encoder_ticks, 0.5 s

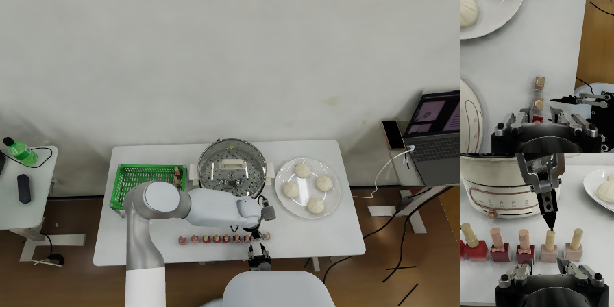R joints -68 53 -28 114 46 -9 59, 353 -101 42, 78 3 -63, 5 -100 1, 39. L joints 141 87 -79 -91 -102 37 1, 388 -100 110, 2 -21 -98, -99 -16 2, 35. Camera 76 37 1348, 49 -3 -87, -3 -100 1
1277,2648,1728,3345,2566,1945,2716,39,3652,3033,1154,1008,892,2468,2057,35

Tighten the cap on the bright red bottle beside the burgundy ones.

1327,2762,1711,3327,2609,1828,2770,39,3587,3017,1227,959,834,2476,2046,36
